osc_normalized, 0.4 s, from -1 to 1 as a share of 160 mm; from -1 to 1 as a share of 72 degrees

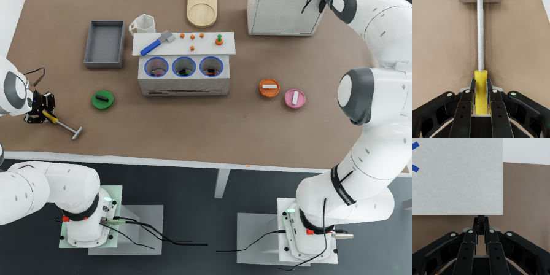R 731 -419 228, 34 3 -94, 5 -100 -1, 11. L 287 574 16, -6 -12 -99, -89 45 0, 18. Camera -187 -27 1094, 37 1 -93, 6 -100 1

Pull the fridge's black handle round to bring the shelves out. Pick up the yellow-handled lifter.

[-0.092, 0.047, -0.058, 0.000, 0.004, -0.109, 0.99, 0.054, -0.076, 0.201, 0.035, 0.006, 0.028, 0.99]
